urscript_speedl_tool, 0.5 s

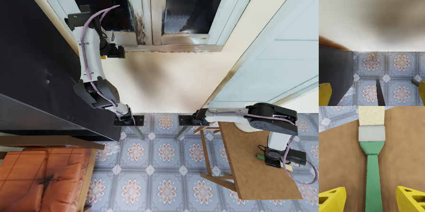R 721 730 -2, 60 77 -21, -34 1 -94, 53. L -257 400 514, -1 88 47, 100 -1 3, 94. Camera 770, 1 89 45, 100 -1 0

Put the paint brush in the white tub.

speedl(in_tool([-0.016, 0.003, 0.039, 0.00, 0.00, 0.00]), a=5) # right
rq_move(111) # right
speedl(in_tool([0.000, 0.000, 0.000, 0.00, 0.00, 0.00]), a=5) # left
rq_move(0) # left
